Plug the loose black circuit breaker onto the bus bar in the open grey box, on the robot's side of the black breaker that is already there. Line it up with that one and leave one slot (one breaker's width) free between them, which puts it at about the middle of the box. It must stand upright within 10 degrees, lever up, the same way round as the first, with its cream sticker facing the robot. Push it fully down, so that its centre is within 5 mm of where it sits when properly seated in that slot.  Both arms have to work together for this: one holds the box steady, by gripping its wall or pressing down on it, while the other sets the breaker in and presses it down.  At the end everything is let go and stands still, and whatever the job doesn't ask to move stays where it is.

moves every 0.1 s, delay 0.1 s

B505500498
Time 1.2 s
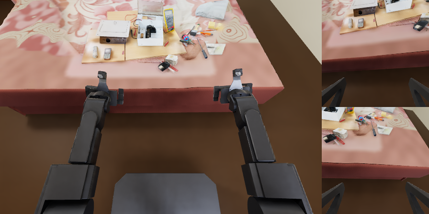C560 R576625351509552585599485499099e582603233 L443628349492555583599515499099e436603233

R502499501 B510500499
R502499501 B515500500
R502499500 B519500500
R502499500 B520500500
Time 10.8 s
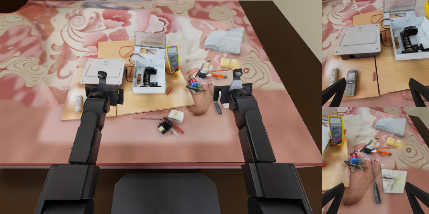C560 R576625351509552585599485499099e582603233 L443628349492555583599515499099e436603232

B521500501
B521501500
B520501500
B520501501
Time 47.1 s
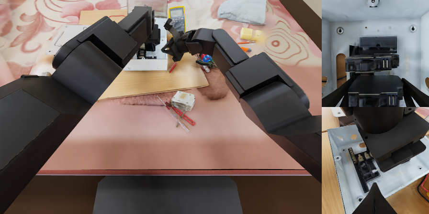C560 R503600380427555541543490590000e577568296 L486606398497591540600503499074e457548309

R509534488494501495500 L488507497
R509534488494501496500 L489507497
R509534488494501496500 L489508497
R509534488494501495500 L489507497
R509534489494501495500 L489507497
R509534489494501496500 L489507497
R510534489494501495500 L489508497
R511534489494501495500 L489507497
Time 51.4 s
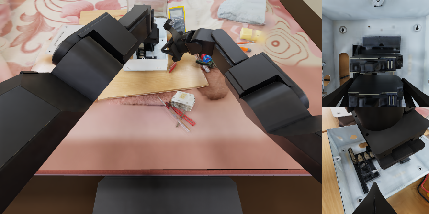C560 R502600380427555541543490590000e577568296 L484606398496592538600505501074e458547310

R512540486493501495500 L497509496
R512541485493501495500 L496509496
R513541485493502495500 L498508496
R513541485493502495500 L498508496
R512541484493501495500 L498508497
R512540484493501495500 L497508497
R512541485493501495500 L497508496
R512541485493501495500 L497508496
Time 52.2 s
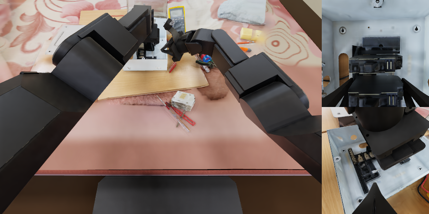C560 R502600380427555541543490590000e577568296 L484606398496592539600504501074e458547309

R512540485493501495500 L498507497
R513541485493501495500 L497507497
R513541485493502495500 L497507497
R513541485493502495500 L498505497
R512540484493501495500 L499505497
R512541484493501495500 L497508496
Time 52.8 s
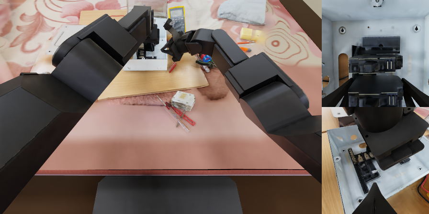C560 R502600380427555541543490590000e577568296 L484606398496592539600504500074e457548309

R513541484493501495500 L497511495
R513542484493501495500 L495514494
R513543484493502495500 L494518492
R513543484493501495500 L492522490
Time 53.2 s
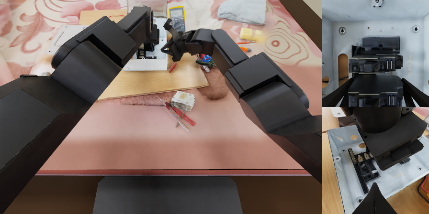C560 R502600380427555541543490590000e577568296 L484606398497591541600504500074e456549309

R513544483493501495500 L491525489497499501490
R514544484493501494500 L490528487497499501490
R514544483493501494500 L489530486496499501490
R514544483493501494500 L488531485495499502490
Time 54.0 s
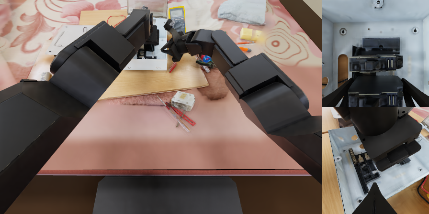C560 R502600380427554542543489590000e577568296 L485607398498589546600503499074e455551308

R515545483492502494500 L485534482492498502490
R515545484492502494500 L485534482492498502490
R515545483492501494500 L485534483492498502490
R515545483492501495500 L485534483492498502490
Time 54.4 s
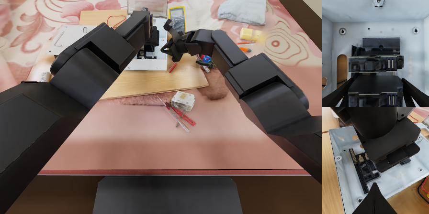C560 R502600380427554541543489590000e577568296 L485607398498589546600503499074e455552307

R515545484492502495500 L484534482492497502490
R515545484492502494500 L485534482492497502490
R515545484492502495500 L485534483493497502490
R515545484492501495500 L489524488494498502490
R515545484492502494500 L493514492495498502490
R515545484492502494500 L497505497496499501490
R515545483492501495500 L501496502498499501490
R515545484492501495500 L499496502498499501514
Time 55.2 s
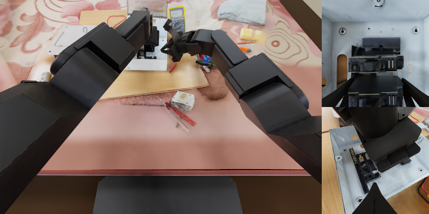C560 R502600380427554541542489590000e577568296 L485607398498590544600503499074e455551308

R515545484492502495500 L499497502499499501507
R516545484492502494500 L499496502500499501505
R515545484492502494500 L502493504
R515545484492502494500 L503492504
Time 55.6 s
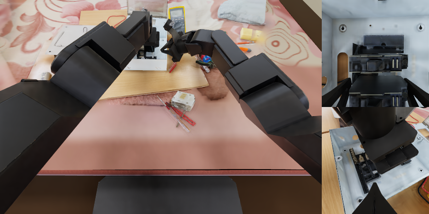C560 R502600380427554541542489590000e577568296 L484608398497590543600503499081e455551308

R515545484492502494500 L503493503
R511533488494501496500 L503493504501500500507
R507521491496501497500 L502495503500500500507
R503510496498501499500 L501488501500500500505
R499498500500500501500 L500481501
R503488498 L501471501503501500500
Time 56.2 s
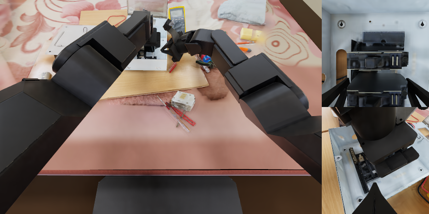C560 R502600380428555541543489590000e577568296 L484607397497592540600503500087e455550308

R508479496 L500465498503501500500
R514467493 L500462497503502499500
R524465490 L502463497503502499500
R527474489 L502468497503502500500
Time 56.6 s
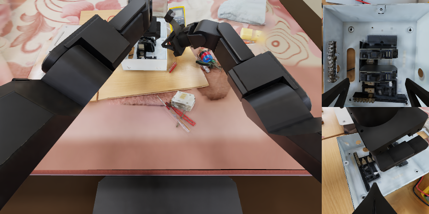C560 R506589378427556540542490590000e580569295 L484594395497592540600503501087e450550308

R523481488 L502473497503502500500
R512491491 L500482500503501500500
R506498495 L498490502
R504505497 L497494502
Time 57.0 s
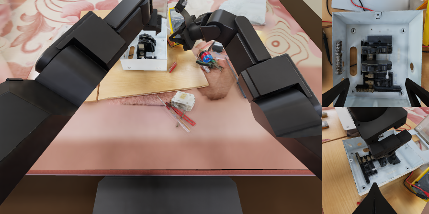C560 R510583376427555541542489590000e584570292 L485589393498591541600503500087e448550308

R505506497 L498494502
R505505497 L498494502
R505506497 L498494502
R504504498 L498495502
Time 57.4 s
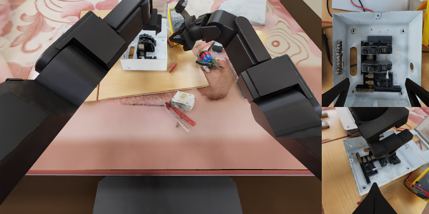C560 R511583375427555541542490590000e584570292 L485589394498591541600503500087e448550308

R503501500 L498496502
L499497501
hold
hold
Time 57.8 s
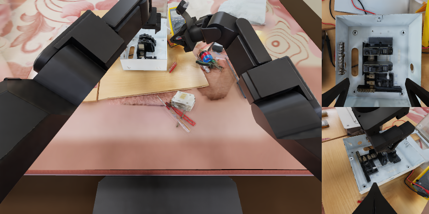C560 R511584375427555541543490590000e585571291 L485588394498591542600503499087e447549308

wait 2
R503497498500500500530
R505494497500500500530
R506492496501500500540
R505492496501500500535
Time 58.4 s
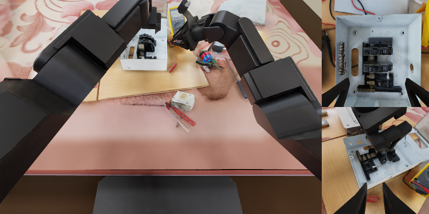C560 R513582374428556542543489590036e586571290 L485588394498591542600503499087e447549308

R503493496500500501540
R503494497500500501534
R502496498500500501520
R501499499500500500507
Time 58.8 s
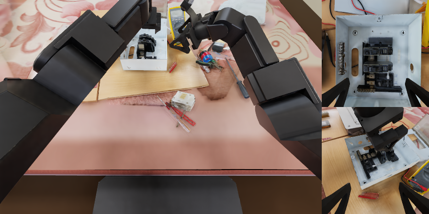C560 R515580373428555542543488590083e587571290 L485588394498591542600503499087e447549308

hold
hold
hold
hold
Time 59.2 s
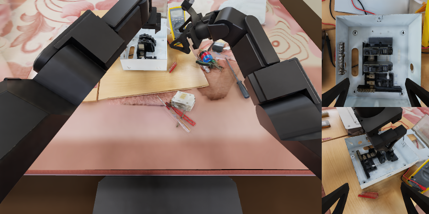C560 R515580373428555542543488590084e588571290 L485588394498591542600503499087e447549308

hold
hold
hold
hold
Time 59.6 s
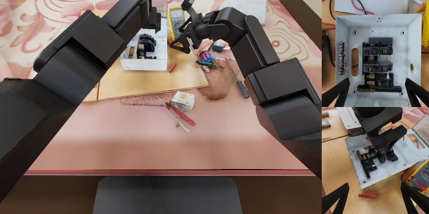C560 R515580373428555542543489590084e588571290 L485588394498591542600503499087e447549308

hold
hold
hold
hold
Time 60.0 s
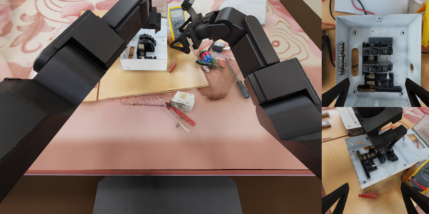C560 R515580373428555542543489590084e588571290 L485588394498591542600503499087e447549308

done
